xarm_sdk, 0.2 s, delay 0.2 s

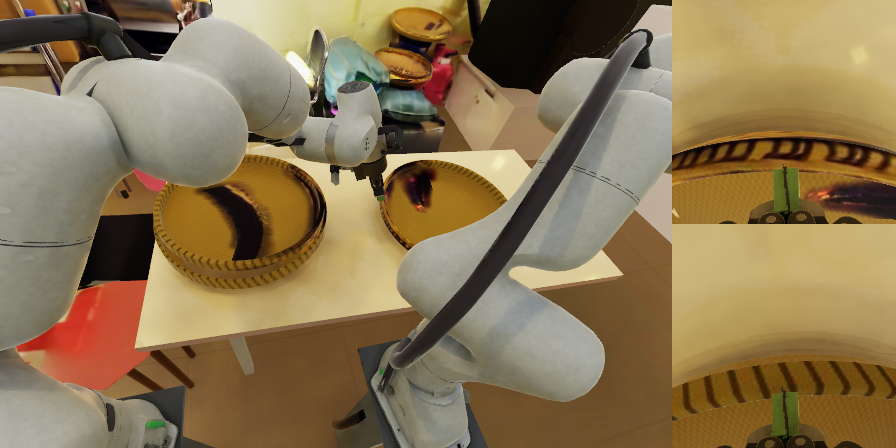R 377 -782 91, 5 38 -92, -99 17 2, 0. L 455 -342 92, -7 -37 -93, 99 -17 0, 0. Camera -107 -3 713, 60 -23 -77, -23 -97 11
right.set_servo_cartesian([376.8, -782.5, 91.0, 179.0, 22.4, -100.2])
right.set_gripper_position(2)
left.set_servo_cartesian([455.2, -342.1, 91.7, -179.7, 21.8, 80.3])
left.set_gripper_position(2)

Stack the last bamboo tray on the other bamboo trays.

right.set_servo_cartesian([376.2, -775.1, 50.5, 179.6, 22.1, -100.1])
left.set_servo_cartesian([451.0, -349.5, 49.9, -179.9, 22.1, 80.2])
